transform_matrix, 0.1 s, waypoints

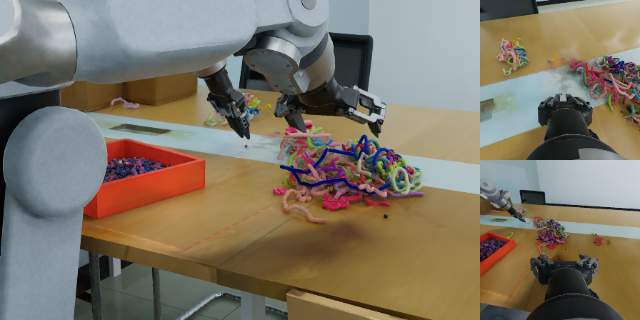R 295 -353 173, 78 18 -61, 25 -97 3, 102. L 661 107 33, 49 -9 -86, -17 -99 1, 19. Camera -579 -872 416, 75 60 -27, 62 -78 -1
right matrix: 0.582 0.246 0.775 0.295 0.170 -0.969 0.179 -0.353 0.795 0.027 -0.606 0.173; gripper: 0.102
left matrix: 0.853 -0.166 0.494 0.661 -0.139 -0.986 -0.091 0.107 0.502 0.010 -0.865 0.033; gripper: 0.019

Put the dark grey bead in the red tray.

left matrix: 0.856 -0.161 0.491 0.668 -0.138 -0.987 -0.083 0.111 0.497 0.003 -0.867 0.012; gripper: 0.020
